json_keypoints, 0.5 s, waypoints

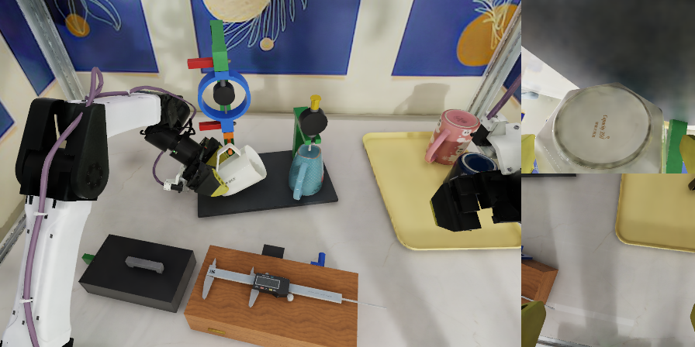R 216 -289 243, 45 9 -89, 19 -98 0, 93. L 440 102 60, -12 -78 -61, 97 4 -24, 93. Camera -81 -9 606, 70 4 -71, 5 -100 -1
{"right": {"points": [161.5, -299.7, 349.1, 205.1, -233.5, 242.7, 226.8, -344.4, 242.6]}, "left": {"points": [454.4, 195.6, 133.8, 494.7, 104.4, 46.3, 385.2, 99.7, 73.8]}}

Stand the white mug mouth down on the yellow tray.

{"right": {"points": [161.4, -299.8, 349.0, 204.9, -233.5, 242.6, 226.6, -344.4, 242.5]}, "left": {"points": [454.0, 195.5, 135.8, 477.7, 103.6, 52.8, 402.1, 100.3, 71.4]}}
